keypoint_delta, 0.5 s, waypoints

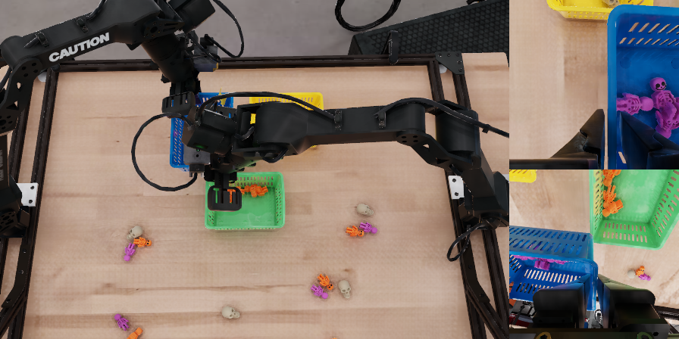R -97 868 338, -49 86 12, 2 15 -99, 6. L -120 865 483, 30 95 -13, 2 -14 -99, 6. Camera 1006, -1 93 36, 100 1 0

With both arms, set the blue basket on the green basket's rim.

R506500491500502494500500505 L506501491501500506502498495
